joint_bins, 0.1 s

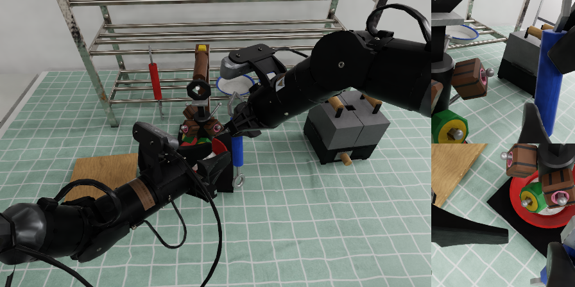R joints 35 96 -81 14 45 -10, 345 -20 208, 38 45 -80, 64 -76 -12, 20. L joints -33 90 -28 22 -55 -26, 308 23 180, 65 -75 -12, -72 -66 22, 38. Camera 0 29 528, 69 -2 -72, -3 -100 -1

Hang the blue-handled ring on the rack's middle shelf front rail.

128 128 128 128 128 128 0 128 128 128 128 128 128 96
